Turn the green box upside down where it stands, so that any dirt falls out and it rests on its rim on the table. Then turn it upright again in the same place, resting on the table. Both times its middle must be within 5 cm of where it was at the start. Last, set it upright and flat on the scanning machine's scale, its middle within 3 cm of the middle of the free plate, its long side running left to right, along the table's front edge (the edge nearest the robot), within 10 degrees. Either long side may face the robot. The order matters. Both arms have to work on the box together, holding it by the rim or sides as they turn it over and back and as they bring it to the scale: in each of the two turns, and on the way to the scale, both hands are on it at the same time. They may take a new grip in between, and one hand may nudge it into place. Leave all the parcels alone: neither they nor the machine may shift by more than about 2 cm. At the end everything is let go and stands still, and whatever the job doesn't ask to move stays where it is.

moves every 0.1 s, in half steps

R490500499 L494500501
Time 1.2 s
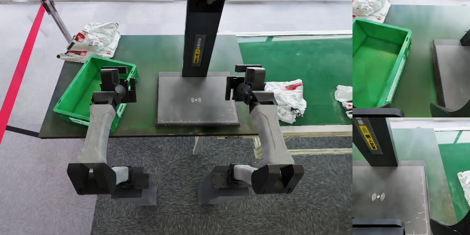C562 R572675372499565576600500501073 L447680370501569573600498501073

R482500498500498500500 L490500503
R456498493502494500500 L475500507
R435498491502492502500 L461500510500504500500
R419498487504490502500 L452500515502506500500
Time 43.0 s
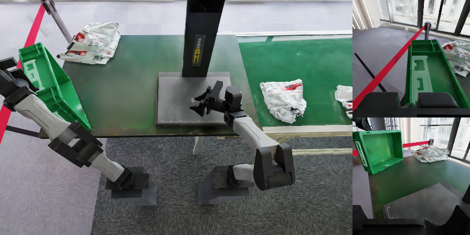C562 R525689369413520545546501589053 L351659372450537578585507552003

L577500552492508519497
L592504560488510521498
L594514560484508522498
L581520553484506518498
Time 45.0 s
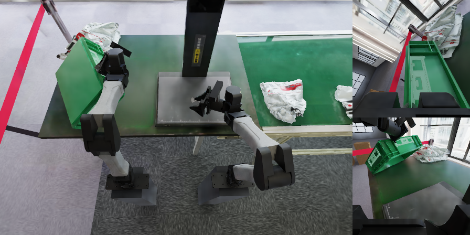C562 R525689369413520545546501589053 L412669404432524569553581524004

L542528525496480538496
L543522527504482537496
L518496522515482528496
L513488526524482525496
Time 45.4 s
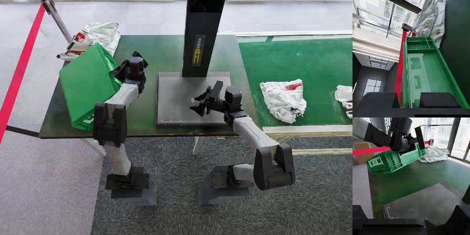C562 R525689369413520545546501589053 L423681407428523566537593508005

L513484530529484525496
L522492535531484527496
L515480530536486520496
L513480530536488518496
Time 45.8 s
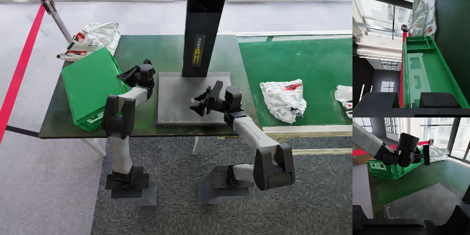C562 R525689369413520545546501589053 L429691409425517564522598500005

L511480527536488518496
L513478528539488516496
L517486528537492516496
L515482526539494514496
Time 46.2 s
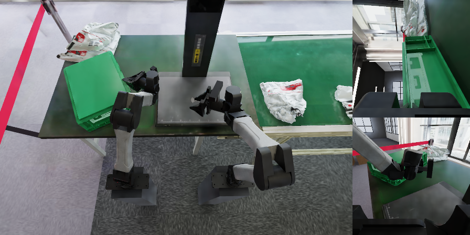C562 R525689369413520545546501589053 L433699411423512563510599493005

L508466523543494509496
L505458525544496505496
L501450524544498499495
L503454524545500497495
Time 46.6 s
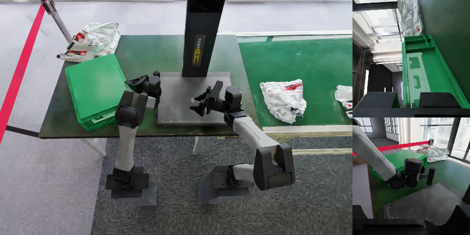C562 R525689369413520545546501589053 L435705412422507563499599488005

L505460527543502494496
L505462527543502493496
L507468529541504492496
L509474529539504494496
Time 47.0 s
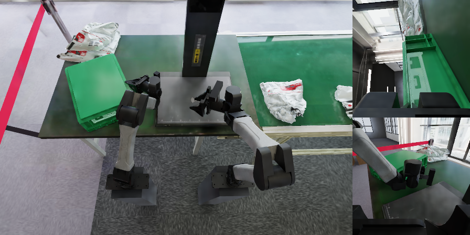C562 R525689369413520545546501589053 L435705412422505562497599488004

L509474529539504492524
L509474529539506492524
L509472527539506490521
L507462527541506488500
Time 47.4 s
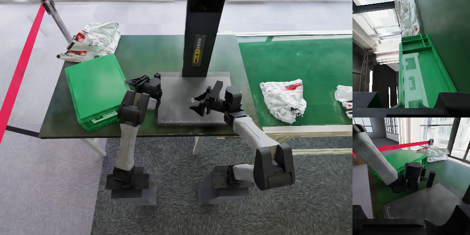C562 R525689369413520545546501589053 L435707413421505562495599485029

L507452527546506487500
L507452527546506487500
L506454523545504489500
L504460517541504488500
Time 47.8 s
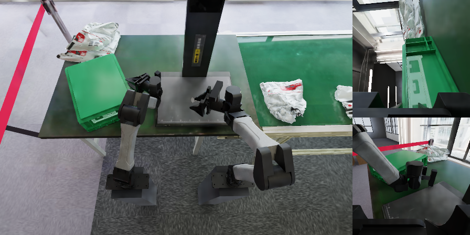C562 R525689369413520545546501589053 L436706414422504562496599489028

L505470513533504491500
L507480509523502494500
L509486509517502496500
L508486505515502496500
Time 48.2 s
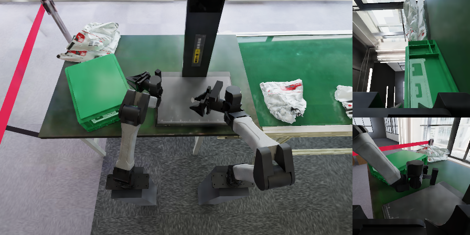C562 R525689369413520545546501589053 L436705416422502563497600494028

L506486503515500496500
L504486500515500496500
L504486500515500496500
L502488500513500495500
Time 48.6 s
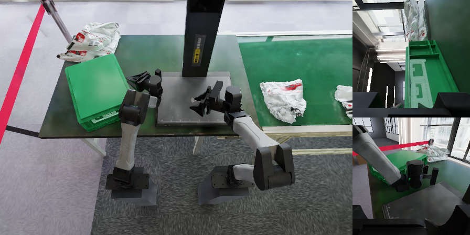C562 R525689369413520545546501589053 L436705417422502563497600494028

L502488500513500495500
L502488500512500497500
L502488500512500497500
L500488500512500497500
L500492500508500497500
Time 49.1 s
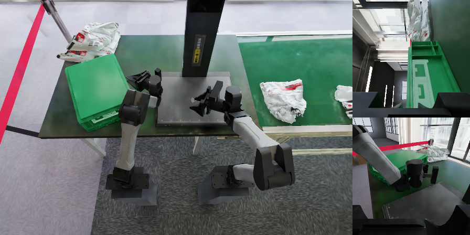C562 R525689369413520545546501589053 L436704417422500563499600498028

hold
hold
hold
L502502498
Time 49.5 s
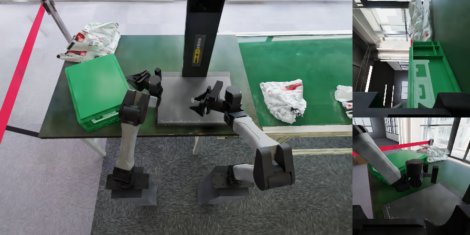C562 R525689369413520545546501589053 L436703417422500563499600499028

L504504496498502500500
L505506494496504500500
L507508491494508501500
L503510488492508501500
L502510484492510501500
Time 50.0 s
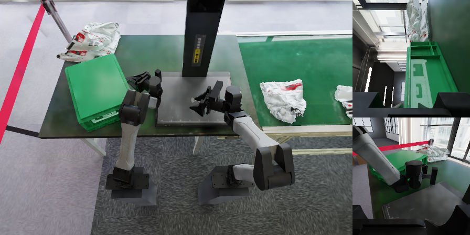C562 R525689369413520545546501589053 L436706416424501564499600498028

L498500486496508500500
L494490485498506500500
L491480487
L489476487
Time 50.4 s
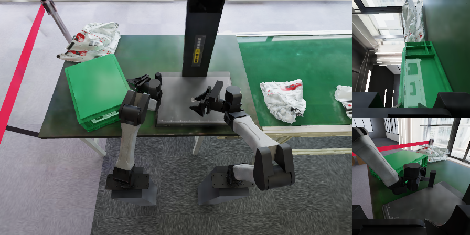C562 R525689369413520545546501589053 L436708415425502566498600495028

L493476489
L493476489
L493476489
L495476489
L493476489
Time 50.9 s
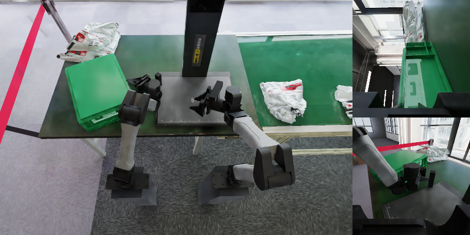C562 R525689369413520545546501589053 L436708415426502567499600495028

L493476489
L495476493
L496480498
L498492500
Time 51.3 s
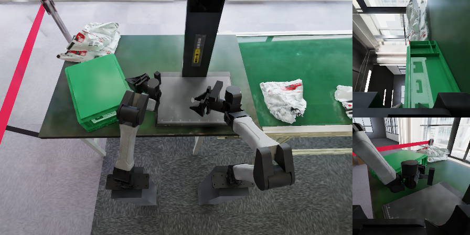C562 R525689369413520545546501589053 L435704414426501567499600498028

L500502500
L500508500
L500508500
L500508500
L500508500
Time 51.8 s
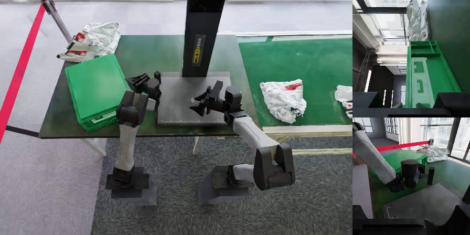C562 R525689369413520545546501589053 L435704414426501567499600497028

L500506500
L500506500
L500504500
hold
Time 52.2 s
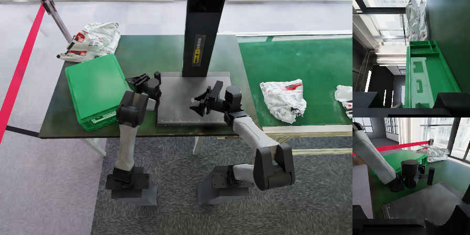C562 R525689369413520545546501589053 L435705414426502567499600496028

hold
L492504495
L487502493
L487502493
L492494497
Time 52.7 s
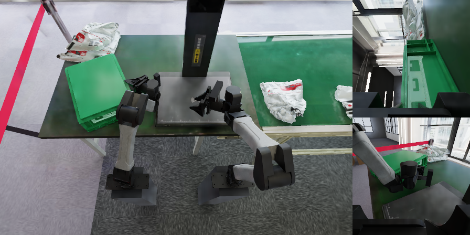C562 R525689369413520545546501589053 L434706413426503568498600494028

L494488499504500498472
L494488499506498499472
L494490497506498499486
L496504498
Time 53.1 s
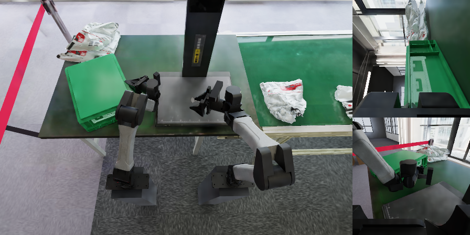C562 R525689369413520545546501589053 L434705413427502568499600496003

L496502498
L494502497
L490486495504496496497
L487472495507496493497
L481430490516494482497
L473388487523492472497
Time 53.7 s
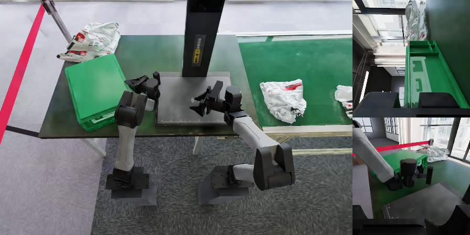C562 R525689369413520545546501589053 L434703413427504568503600497003

L454350477530490463497
L441328468535490455497
L456368475528494465497
L452382475526498463498
